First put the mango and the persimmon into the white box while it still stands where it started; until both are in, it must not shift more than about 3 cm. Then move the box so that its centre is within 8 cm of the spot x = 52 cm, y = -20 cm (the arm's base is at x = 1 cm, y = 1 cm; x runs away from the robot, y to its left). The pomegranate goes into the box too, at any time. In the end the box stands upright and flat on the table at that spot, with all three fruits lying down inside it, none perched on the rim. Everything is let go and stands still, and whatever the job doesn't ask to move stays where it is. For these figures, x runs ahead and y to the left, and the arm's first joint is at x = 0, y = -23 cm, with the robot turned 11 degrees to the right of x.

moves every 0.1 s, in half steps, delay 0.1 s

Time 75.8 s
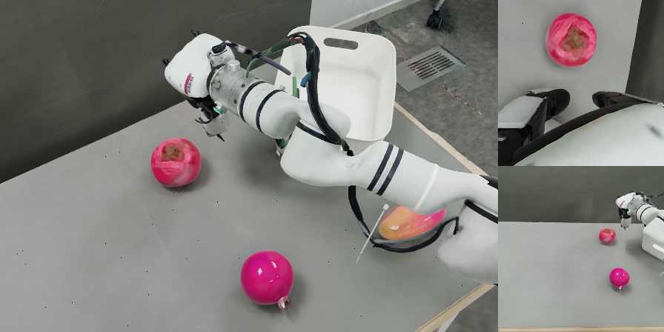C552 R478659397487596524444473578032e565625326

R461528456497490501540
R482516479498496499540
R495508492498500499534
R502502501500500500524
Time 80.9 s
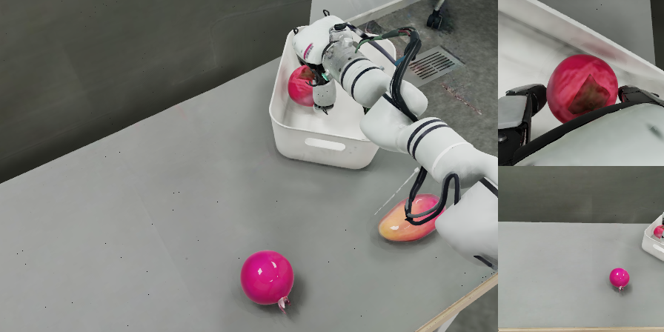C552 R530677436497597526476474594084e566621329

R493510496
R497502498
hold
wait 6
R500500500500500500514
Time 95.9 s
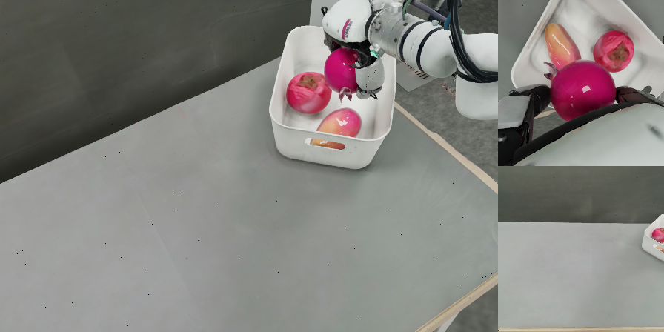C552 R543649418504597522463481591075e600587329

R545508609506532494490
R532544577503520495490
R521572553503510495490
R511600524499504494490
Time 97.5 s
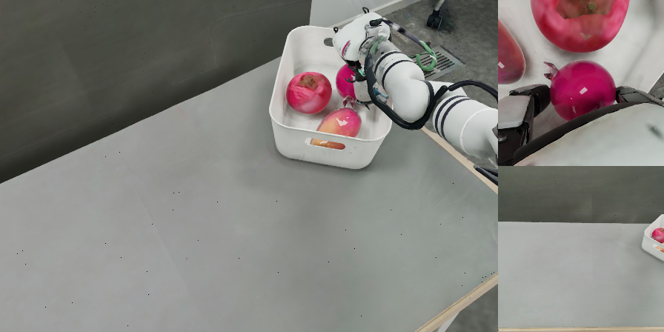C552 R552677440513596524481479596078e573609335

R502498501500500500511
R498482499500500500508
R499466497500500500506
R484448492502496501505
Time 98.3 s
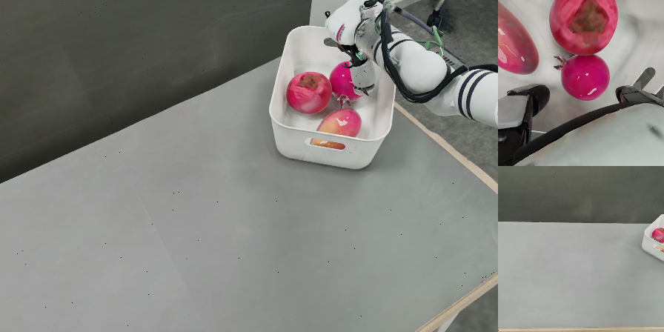C552 R546665436513596525471479593072e582598336

R429472455498448492480
R422476451498444492491
R417476445496446491500
R412474444495446492500
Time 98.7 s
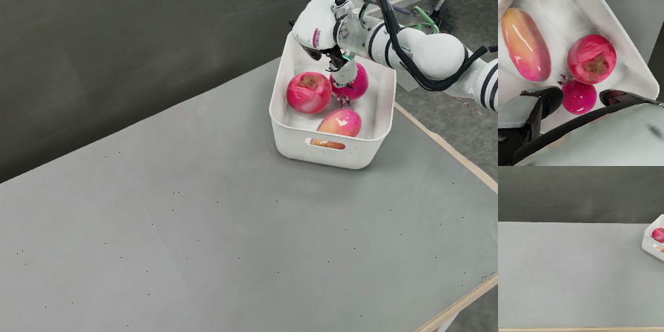C552 R532658427510595529438483577044e588598334

R411474446496446491500
R421478452497452493500
R431482459498454492500
R450496471498468496500
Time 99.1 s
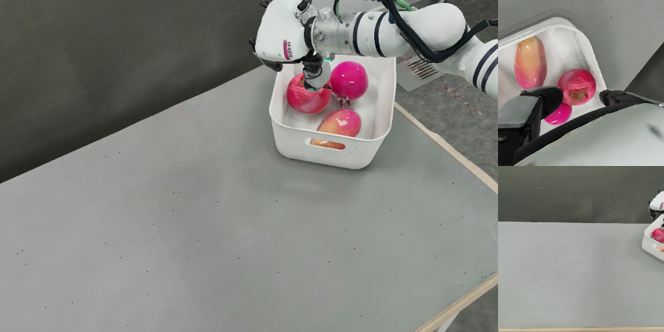C552 R516654418507595531414490550044e585599335

R461508480498480499500
R477526488498490499500
R482534491
R492526495
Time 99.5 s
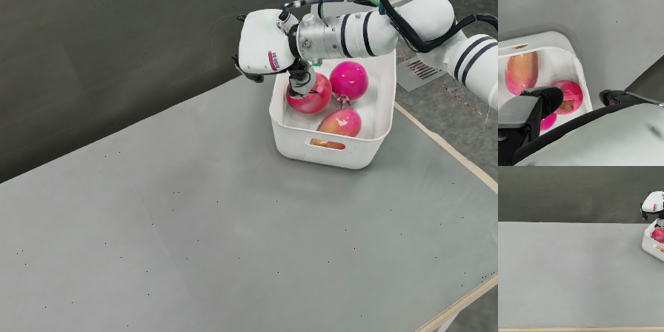C552 R510656414505595531408492539044e579600336

R495512497
R494498501
R496498500
R496498500
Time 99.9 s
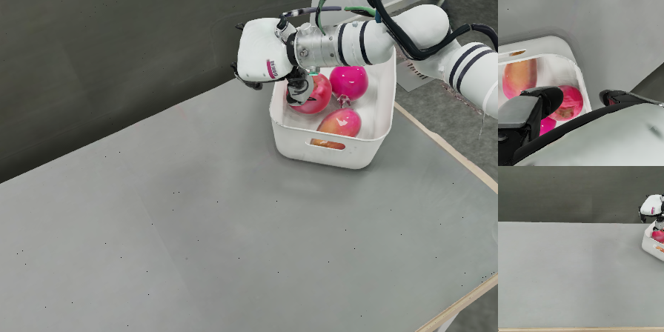C552 R510659414505595531408492539044e578601336

R494498498
R497498498
hold
hold
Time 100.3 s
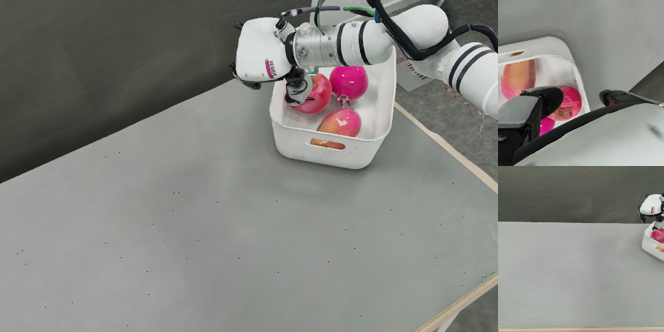C552 R509659414504595531408491538044e578601336

hold
hold
R502516501
R502532501
R499544497
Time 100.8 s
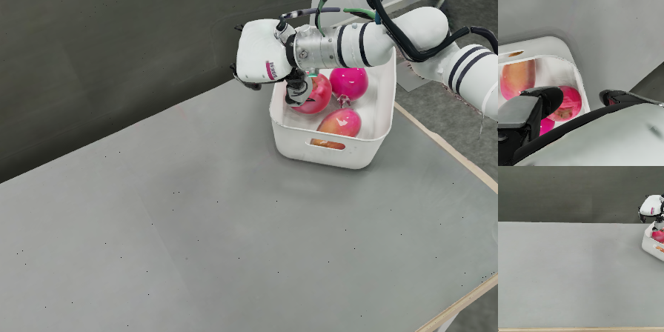C552 R510661414504595532408491538044e578602336

R496544495
R496542495
R497538498
R497522498499500502460
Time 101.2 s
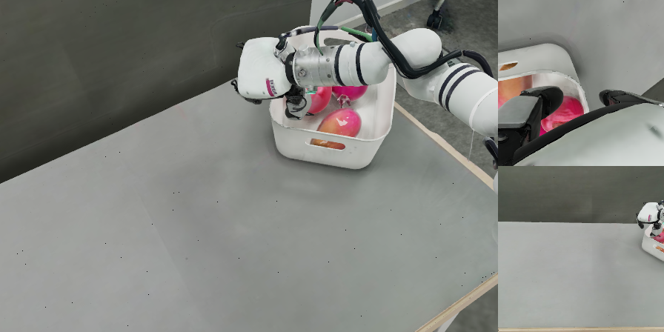C552 R510669414505595532408492538044e575606335

R495508497499500502460
R495500497499500502471
R497500498500500500490
hold
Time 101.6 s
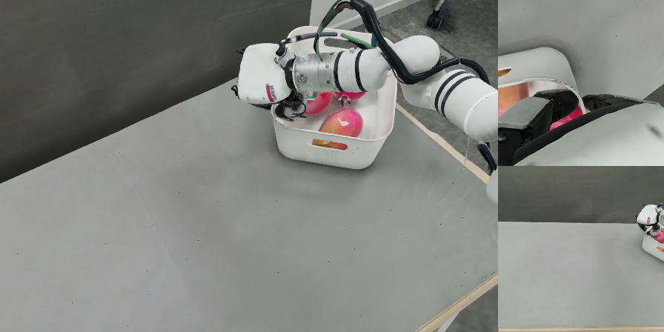C552 R510671414504595531408491539003e574607335

hold
hold
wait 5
R492500490500498500500
R484500480497496501500
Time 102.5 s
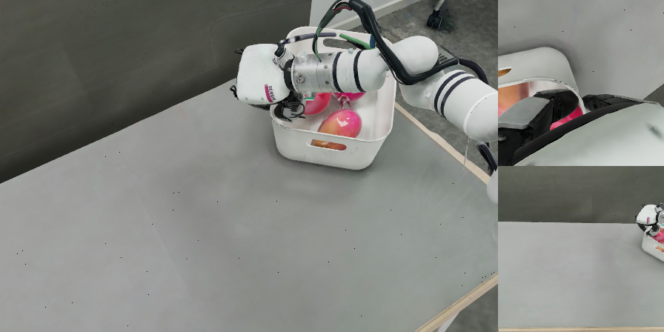C552 R509671413504595531408491538003e575607335

R470500465497492501500
R462500455497490501500
R450500440496488502500
R442500430494486501500
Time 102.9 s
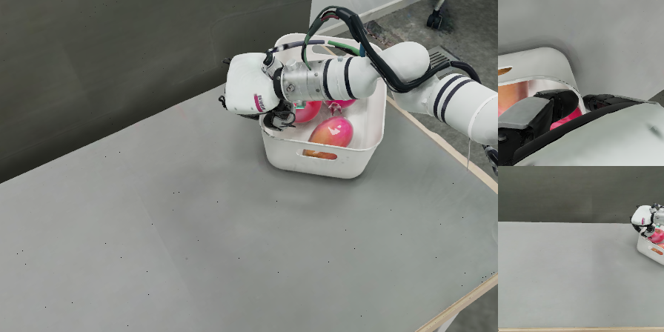C552 R503671406502596529406492534003e577607335

R434500420494484501500
R432500417496484500500
R431500414496484500500
R431498414496484500500
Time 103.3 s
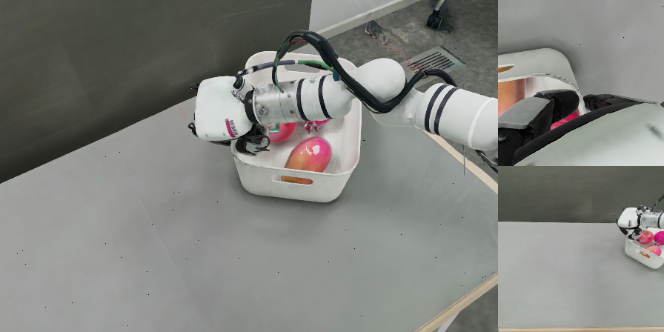C552 R491671391499597525404493526003e578605335

R429498414494486501500
R425500412494486501500
R425498412494486501500
R428498412494484501500
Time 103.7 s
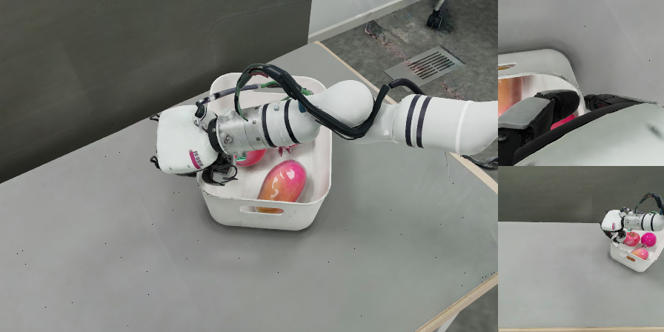C552 R478671375497598521402493519003e574603336

R428498412494486501500
R427498413496488500500
R427498413497486501500
R428498412497486501500
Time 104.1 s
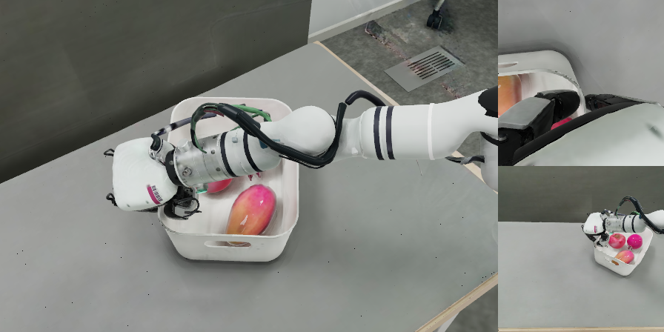C552 R465671359496599517401494511003e565600337

R428498412494488501500
R428498412494486501500
R428498412494488498500
R429498414494490498500
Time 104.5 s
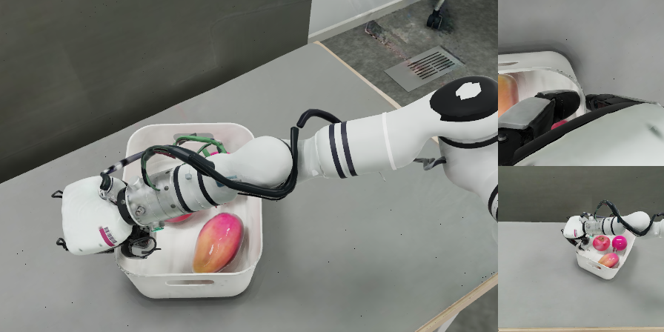C552 R451671342494599512400494503002e553598336

R431496418496488500500
R435496423497490501500
R447496438497492501500
R455498448497492501500
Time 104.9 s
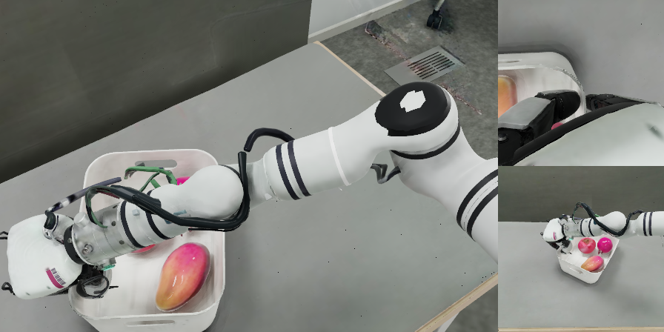C552 R439671326495600508400495497002e540596332

R466496464
R475496472
R485496486
R493496496
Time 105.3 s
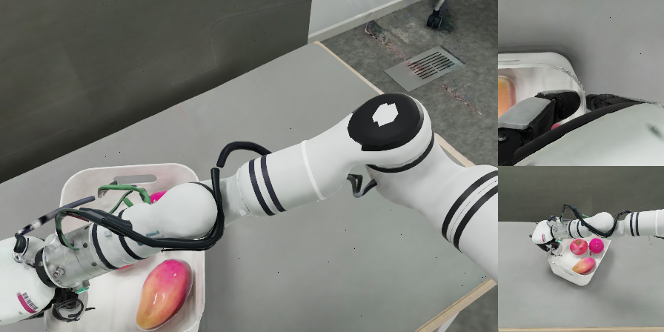C552 R433671320495600507400495495002e534596329

R496496500
R497496501
R497496501
R497496501
R497496501
R497498501
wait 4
R500500500498498499540
R500500500498498499540
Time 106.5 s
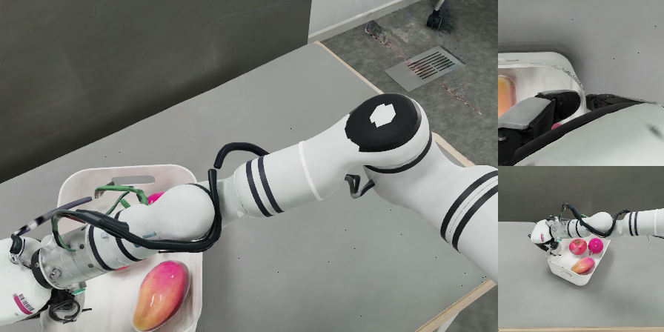C552 R433671319494600507400495494004e533596329

R500500500500500500534
R503502499500500500521
R504482498500500500513
R502462501500500500509
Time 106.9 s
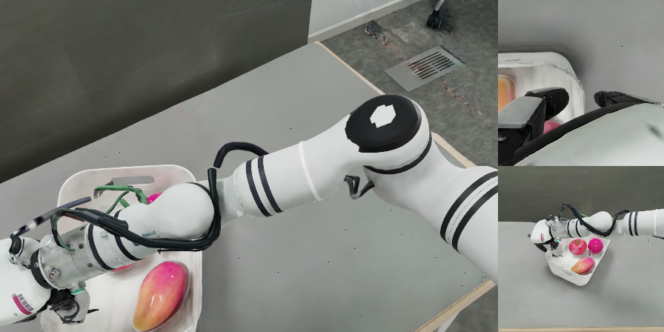C552 R433670319494600506400495494032e533594329

R508430503502500501506
R517412499500500500505
R524408496502500501540
R529416495503500499540
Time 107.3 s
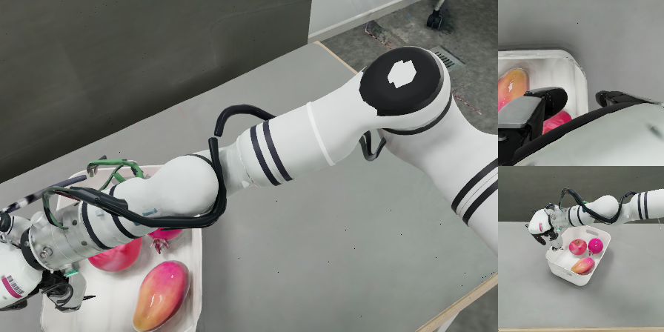C552 R435656318494600505400495495039e534581330

R528440494503498499540
R521458497502498501535
R515482498498500499526
R504492500500502500517
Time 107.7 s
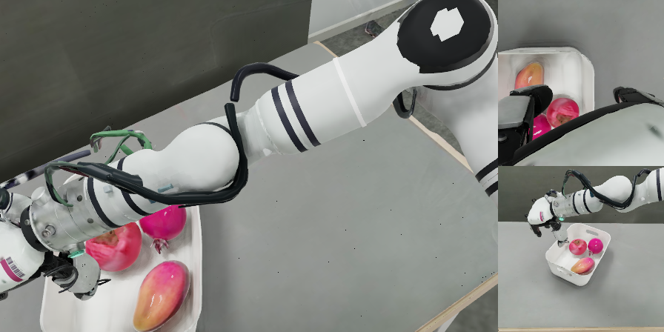C552 R439645317494600507400495494078e538569330

R502500501500500500511
R501500498500500500508
R501500498500500500506
R502500501500500500505
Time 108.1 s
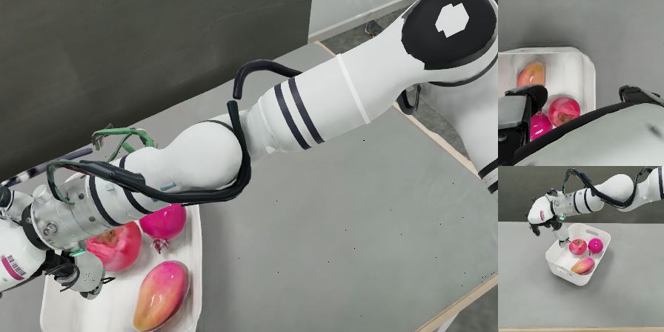C552 R440645317494600507400495494087e539568330

R500498500500500500505
hold
hold
hold
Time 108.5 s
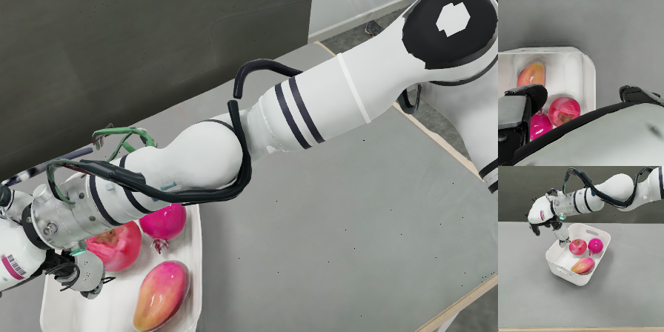C552 R440645317494600507400495494087e539568330

hold
hold
hold
hold
